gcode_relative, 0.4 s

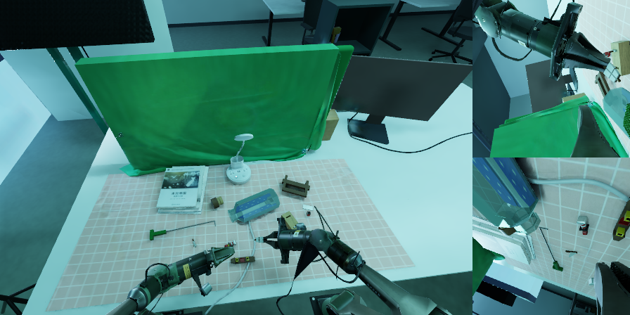R 215 -93 154, 32 61 -73, -93 6 -35, 5. L 166 48 214, 30 -95 -9, 16 14 -98, 30. Camera -42 31 916, 66 -4 -75, -8 -100 -2

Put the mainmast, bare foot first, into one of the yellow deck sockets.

T1 G91 G1 X-26.7 Y32.5 Z32.9 A12.2 B8.2 C0.3 S0.0
T2 G91 G1 X0.0 Y0.0 Z0.0 A0.0 B0.0 C0.0 S29.0
